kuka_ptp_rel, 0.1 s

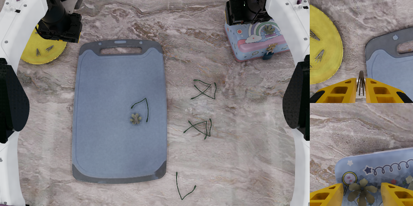R joints 9 137 124 -56 0 1, 546 -219 89, 36 5 -93, 14 -99 0, 42. L joints -8 133 122 -70 0 0, 483 231 89, 14 -2 -99, -15 -99 0, 9. Camera -1 -10 871, 36 2 -93, 1 -100 -2

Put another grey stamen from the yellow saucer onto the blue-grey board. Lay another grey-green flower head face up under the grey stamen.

R: GRIP(33.5)
L: GRIP(5.4)
